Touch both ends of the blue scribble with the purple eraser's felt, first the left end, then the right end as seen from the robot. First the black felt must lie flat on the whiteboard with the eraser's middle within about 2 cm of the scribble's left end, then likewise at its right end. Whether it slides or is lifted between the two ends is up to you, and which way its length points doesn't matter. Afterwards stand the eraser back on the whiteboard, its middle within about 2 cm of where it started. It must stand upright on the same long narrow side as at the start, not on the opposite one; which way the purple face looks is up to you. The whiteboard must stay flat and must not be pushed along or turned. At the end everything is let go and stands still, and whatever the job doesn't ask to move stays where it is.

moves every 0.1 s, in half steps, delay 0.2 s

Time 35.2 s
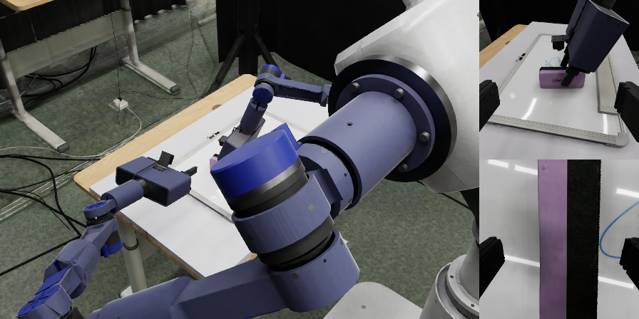C541 R492743520470594517549500587065e601677499 L466709481548531582586499449066e439655339

R498474501
R500472500
R500472500
R500472500
R500472500
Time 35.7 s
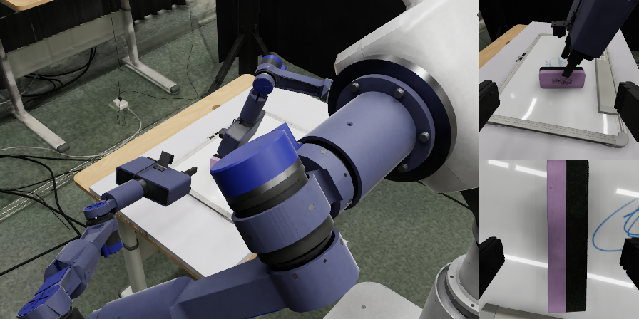C541 R492736519470594517549500587065e600677500 L466709481548531582586499449066e439655339

R498472501
R500472500
R500484500
hold
hold
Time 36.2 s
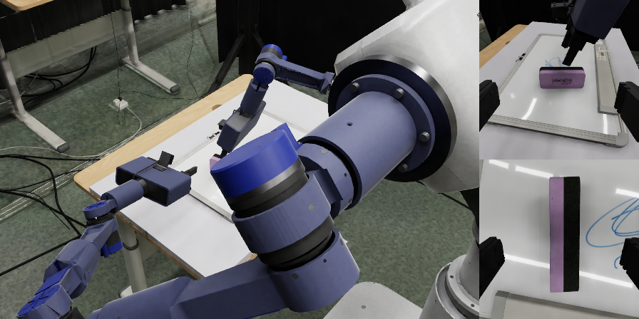C541 R492730520470594517549500587065e600676500 L466709481548531582586499449066e439655339

hold
hold
hold
hold
hold
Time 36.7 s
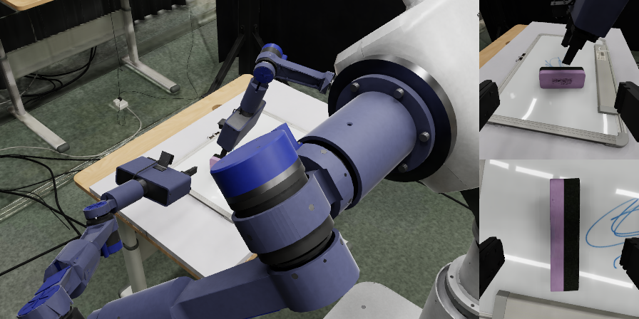C541 R492730520470594517549500587065e600676500 L466709481548531582586499449066e439655339

hold
hold
hold
hold
hold
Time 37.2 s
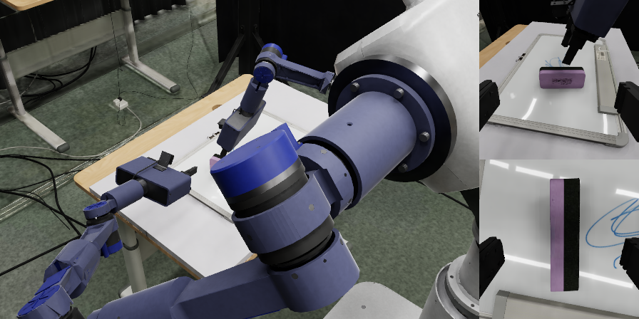C541 R492730520470594517549500587065e600676500 L466709481548531582586499449066e439655339

hold
hold
hold
hold
hold
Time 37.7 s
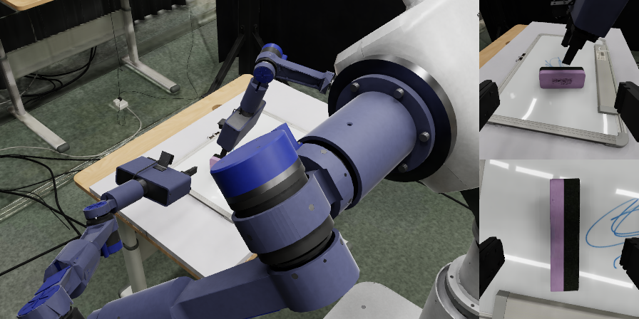C541 R492730520470594517549500587065e600676500 L466709481548531582586499449066e439655339

done
